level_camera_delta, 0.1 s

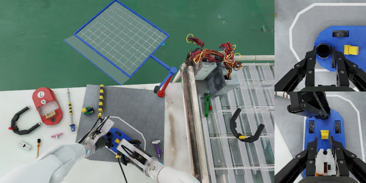R -47 848 36, -52 77 36, 57 0 82, 24. L -114 874 85, 21 94 28, 82 -1 -57, 29. Camera 918, 4 94 34, 100 -4 0

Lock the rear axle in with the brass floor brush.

R502500501500500500501 L500500500500500500471
